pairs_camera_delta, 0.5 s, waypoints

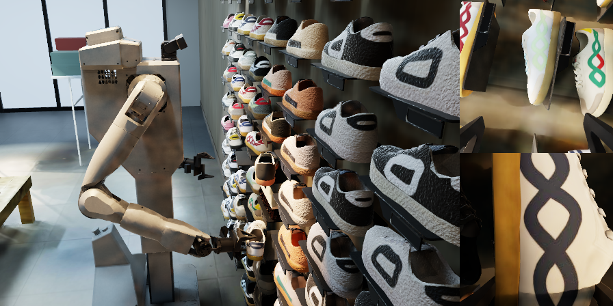R 86 368 1637, 91 5 40, 20 -91 -35, 66. L -89 73 2025, 88 12 -45, -4 98 19, 89. Camera 949, 0 -94 -34

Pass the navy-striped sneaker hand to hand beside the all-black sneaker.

R: position x=+27 y=-1 z=+6 rotation rx=+0.7 ry=+3.5 rz=+0.7 grip=-41 | L: position x=+0 y=+0 z=+0 grip=+1
